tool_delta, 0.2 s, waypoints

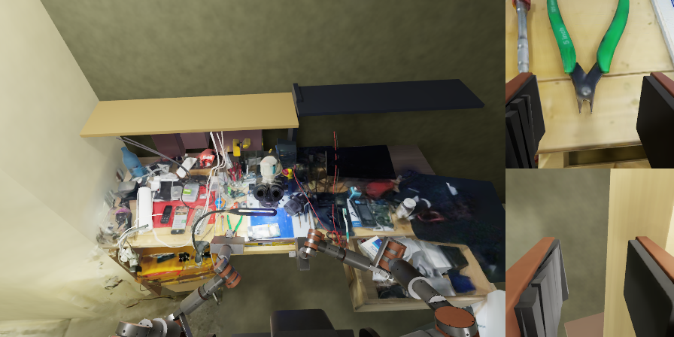R 189 1264 489, -2 94 34, -3 -34 94, 25. L -142 1158 544, 4 67 74, 100 0 -6, 39. Camera 1226, -2 77 64, 100 3 0

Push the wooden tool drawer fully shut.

R500505502499499500501 L500501500500500500499
